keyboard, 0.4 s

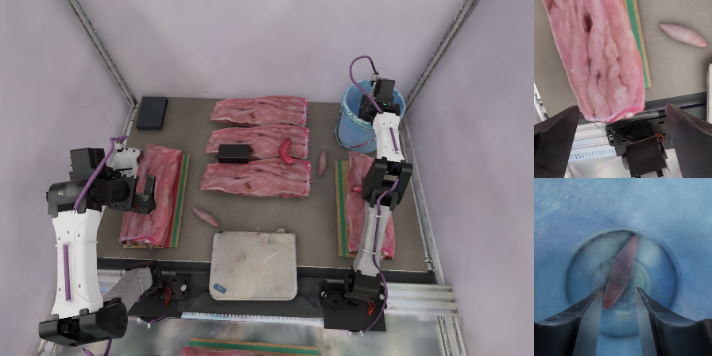R 377 876 719, 13 73 68, 98 -1 -18, 35. L -362 737 318, 10 87 48, 98 0 -20, 91. Camera 968, 0 88 47, 100 0 0

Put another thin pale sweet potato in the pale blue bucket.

R> r2
